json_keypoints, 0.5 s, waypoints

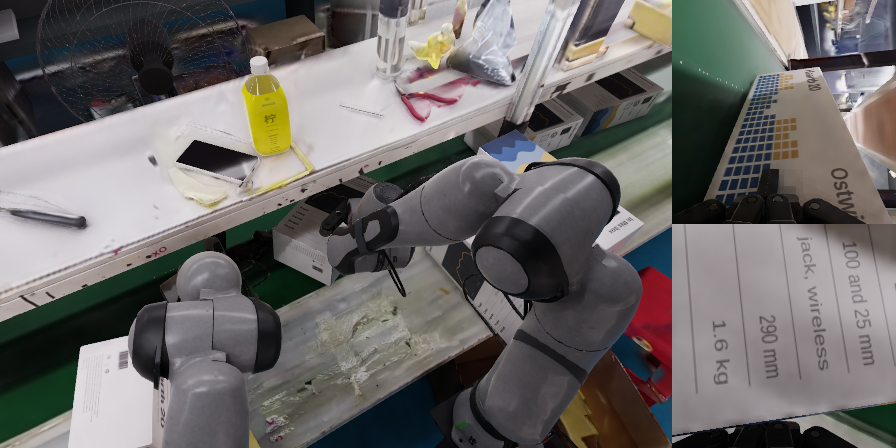R 493 -209 92, 24 14 -96, 40 -92 -4, 0. L 670 -88 82, 25 -95 -17, -4 -19 98, 1. Camera -44 119 1067, 54 -30 -79, -49 -87 0
{"right": {"points": [463.7, -226.1, 206.7, 488.8, -199.5, 91.9, 497.0, -218.0, 91.2]}, "left": {"points": [640.8, 26.8, 102.9, 670.0, -89.6, 92.3, 670.8, -85.7, 72.1]}}

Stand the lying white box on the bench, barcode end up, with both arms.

{"right": {"points": [457.5, -239.4, 232.4, 478.5, -198.2, 121.2, 486.4, -216.3, 117.8]}, "left": {"points": [584.1, -2.0, 131.8, 611.0, -117.4, 110.3, 610.2, -112.1, 90.5]}}
